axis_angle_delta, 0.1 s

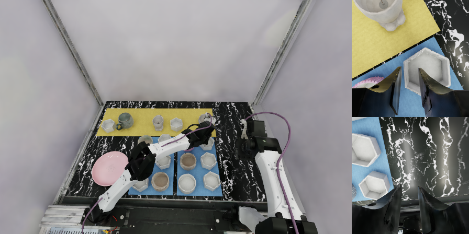R 238 -329 183, 45 -5 -89, -9 -100 1, 24. L 421 -183 73, 71 -33 -62, -45 -89 -4, 24. Camera -121 -54 885, 65 4 -76, 4 -100 -2

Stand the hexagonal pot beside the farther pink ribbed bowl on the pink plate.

right position: 0.0 0.0 0.0; gripper: 2.4
left position: 0.9 0.3 1.2; rotation: -0.44 -0.55 0.71 3.4; gripper: 2.4
